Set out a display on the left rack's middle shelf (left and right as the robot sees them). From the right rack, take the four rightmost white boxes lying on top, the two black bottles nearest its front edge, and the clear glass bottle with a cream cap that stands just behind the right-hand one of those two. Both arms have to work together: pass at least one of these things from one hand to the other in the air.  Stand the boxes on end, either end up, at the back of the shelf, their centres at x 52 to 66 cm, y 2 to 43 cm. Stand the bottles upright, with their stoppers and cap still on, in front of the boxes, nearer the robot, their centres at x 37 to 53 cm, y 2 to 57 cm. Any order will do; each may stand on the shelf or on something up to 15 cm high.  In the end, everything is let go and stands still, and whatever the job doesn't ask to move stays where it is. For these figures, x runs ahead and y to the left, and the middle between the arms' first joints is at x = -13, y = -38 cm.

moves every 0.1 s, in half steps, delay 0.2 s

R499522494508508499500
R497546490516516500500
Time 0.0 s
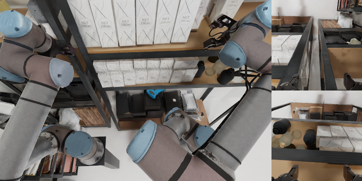C560 R587634383501587550400504495087 L407639377499589545400501496088

R496588483530532500500
R493624479542546500500
R489652480555558497500
R484670484563566497500
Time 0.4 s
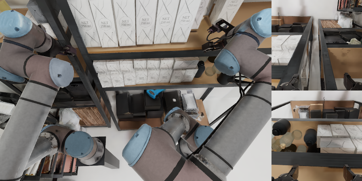C560 R586639382504584555400504502087 L407639377499589545400501496088

R481660491563564495500
R478644497561560496500
R477620503555552495500
R477602505551546497500
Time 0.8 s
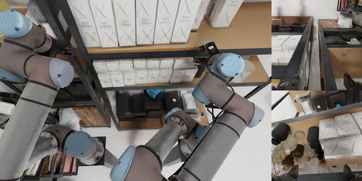C560 R585658381522569569404503528087 L407639377499589545400501496088

R477588507545540496500
R477576507543536498500
R477568507539532497500
R477564507537530497500
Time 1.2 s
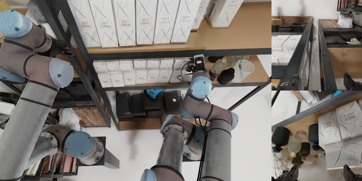C560 R583671382538553576411497546087 L407639377499589545400501496088

R479560507533528496500
R479558509533528496500
R481554509531526496500
R483550510529524496500
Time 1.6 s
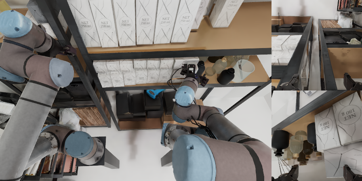C560 R581679384549541577418491557087 L407639377499589545400501496088

R485538508523518497500
R489528507516514498500
R493518505510508497500
R495510503506504499500
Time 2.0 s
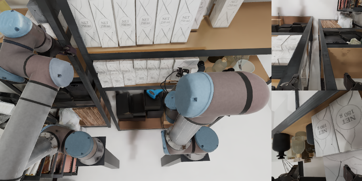C560 R579685385557531576424485563087 L407639377499589545400501496088

R498506502
hold
hold
hold
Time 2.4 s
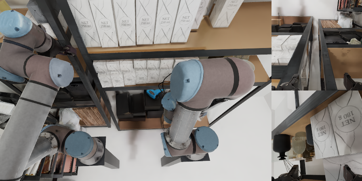C560 R578687385559528576425484565087 L407639377499589545400501496088

hold
hold
hold
hold
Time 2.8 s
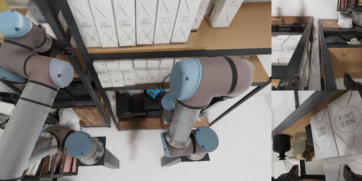C560 R578687385559528576425484564087 L407639377499589545400501496088

R521502507503502508500 L503512494512512502500
R543504512504506517500 L506524487522522501500
R572508520506508527500 L523544477542548504500
R593510527509512536500 L541562469557572508500
R582510535508510531500 L574580462573602514500
R565508541507508525500 L603592458584624522500
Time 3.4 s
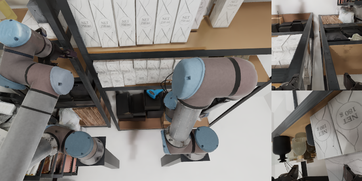C560 R582687387559530575427478565087 L408642376503585552400500506088

R544504544504506515500 L635598456591640531500
R528502546503502506500 L660600455596648537500
R521500537 L680596456601648544500
R516502530 L692594458605648545500
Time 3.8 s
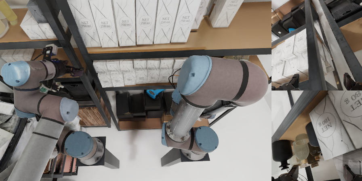C560 R591688392558534574433469567087 L420652372528567569414485549088

R511502520 L691588460605636545500
R509500511 L689582461603626540500
R485500490 L681574464598612534500
R464500471498498500500 L672568465595602529500
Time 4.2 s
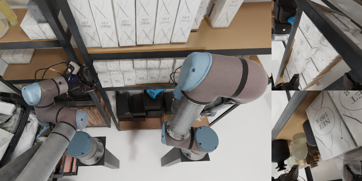C560 R593688395558534574433468567087 L442664369560546565460446574088

R429496460491486495500 L656560469588590524500
R401492454483472490500 L641554473580578519500
R379486469470448480500 L612542479563560513500
R367480486462428471500 L587532484549546509500
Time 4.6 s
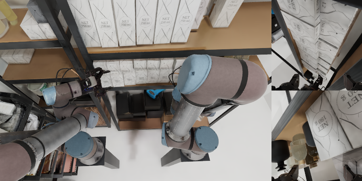C560 R589688393557535575432469566087 L463672366581532549499417555088

R369480496460422468500 L560522490534530505500
R379480502462422467500 L539512493522520503500
R403484503472436472500 L525508497514512502500
R425488502479450479500 L514504498508506501500
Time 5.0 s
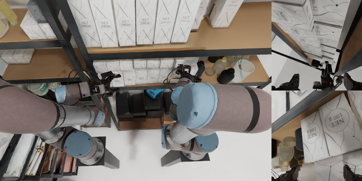C560 R574686391540541582415484550087 L474676363589526537513407534088

R449492501486466484500 L508500499
R467494502491478491500 L504500501
R482496500495488493500
R490498501497494495500
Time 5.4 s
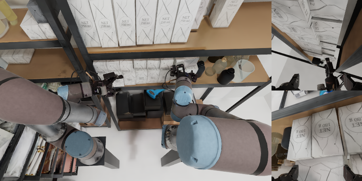C560 R564684392525546585405497530087 L477677363590525535515406530088

R496498499
hold
hold
hold
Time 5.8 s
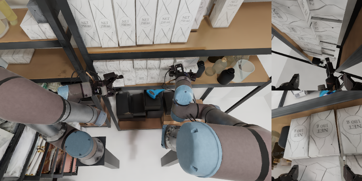C560 R562684392523547585404500526087 L477677363590525535515406529088

hold
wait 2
R501500496500508500500
R501502492500516502500
R501502492500518502500
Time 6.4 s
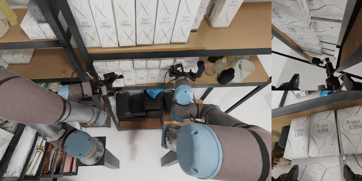C560 R562684391523547585403501526087 L477677363590525535515406529088

R499502492500516502500
R500506514506512499500
R499510538510508497500
R498510542510504497500
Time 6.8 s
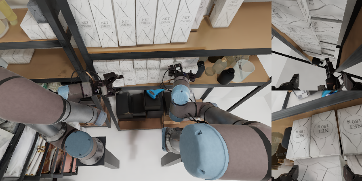C560 R562684391528547583405500532087 L477677363590525535515406529088

R499510540510502497500
R510508528510496497500
R522504517513492496500
R523502509513492496500
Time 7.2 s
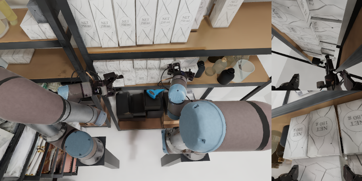C560 R562685395531544585406500534087 L477677363590525535515406529088

R522502501511492495500
R510502514511490495500
R498502528513488496500
R494502531511490495500
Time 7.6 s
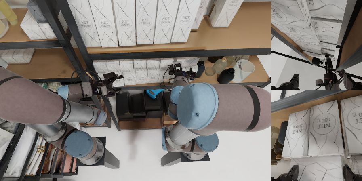C560 R564685397529539588405500531087 L477677363590525535515406529088

R492502529510492497500
R513500508504502499500
R534500489500510500500
R570502459494526503500
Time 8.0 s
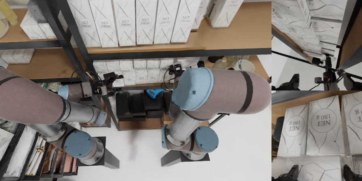C560 R564685400526534590404500527087 L477677363590525535515406529088

R600502435489538505500
R618502431487546506500
R626504433487550506500
R608504448489544507500
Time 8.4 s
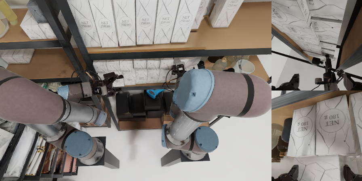C560 R571685397533536588406500535087 L477677363590525535515406529088

R588504462491536505500
R562502476493524505500
R540502485495516503500
R525500491498510502500
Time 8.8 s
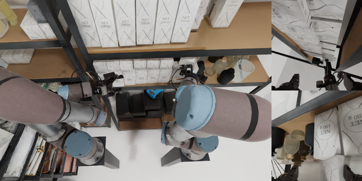C560 R584685390547541578414500551087 L477677363590525535515406529088

R515500496
R482498498
R454496500
R417486515502494500500
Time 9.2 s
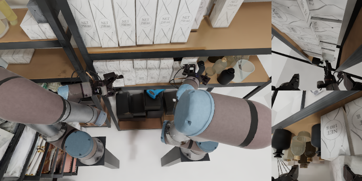C560 R588685389551542575417500556087 L477677363590525535515406529088

R393474532502490498500
R398472534502488498500
R411474532502490498500
R436482524502492500500
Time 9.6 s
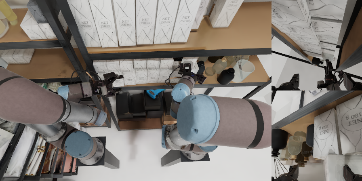C560 R580684390550542576416500555087 L477677363590525535515406529088

R457488516
R474494511
R485496506
R494498503
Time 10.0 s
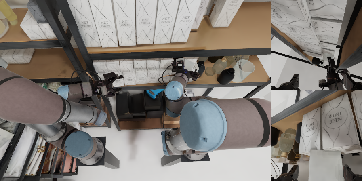C560 R571681393547541578414500551087 L477677363590525535515406529088

hold
hold
hold
R497504504511498493500
